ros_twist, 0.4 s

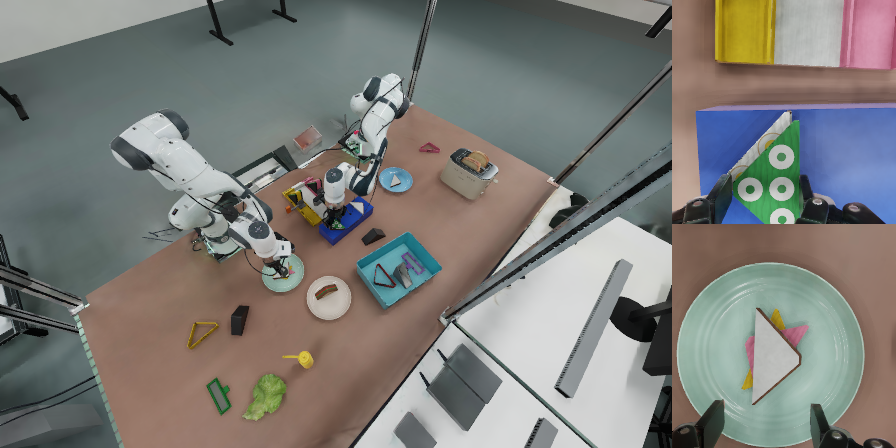R 344 -437 100, -1 0 -100, 98 18 -1, 64. L 332 -71 93, 0 0 -100, -1 100 0, 50. Camera 871 -572 1204, -40 38 -83, 68 73 0

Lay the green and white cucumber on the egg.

right_twist: {linear: {x: 0.000, y: 0.000, z: 0.000}, angular: {x: 0.00, y: 0.00, z: 0.00}}
right_gripper: {position: 0.065}
left_twist: {linear: {x: 0.000, y: -0.001, z: -0.001}, angular: {x: 0.00, y: 0.00, z: 0.00}}
left_gripper: {position: 0.050}
